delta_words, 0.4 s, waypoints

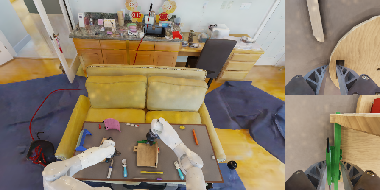R 73 1202 556, -26 97 0, -4 -1 -100, 20. L -205 1229 465, -2 96 27, -97 -8 21, 13. Camera 1451, 2 74 67, 100 -3 0

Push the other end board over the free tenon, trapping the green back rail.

R right 0 tipaway 0 close 20 L up 7 tipaway 0 close 13
